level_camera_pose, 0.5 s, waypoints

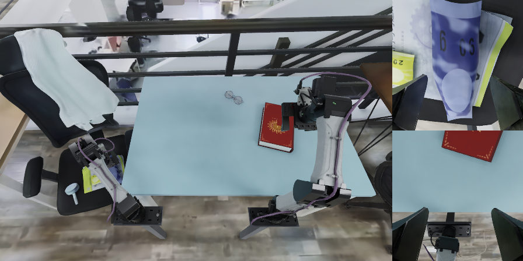R 377 668 448, 1 88 48, 100 -1 0, 87. L -558 1199 521, -23 88 42, 87 -1 50, 87. Camera 974, -1 84 55, 100 1 0
R594667362501588548600499500087 L361800380477588542587499550087

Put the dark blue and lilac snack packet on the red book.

L360814380476588542586500551087
